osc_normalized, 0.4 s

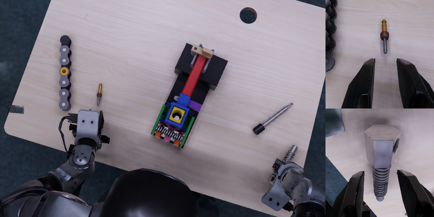R 232 -278 27, 23 -6 -97, 26 97 0, 35. L 211 230 38, 78 19 -60, 20 -98 -6, 23. Camera 112 11 1082, 16 5 -99, 32 -95 0

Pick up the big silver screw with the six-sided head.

[0.004, -0.008, -0.036, 0.000, 0.000, 0.000, 0.13, 0.000, 0.000, 0.000, 0.000, 0.000, 0.000, 0.44]
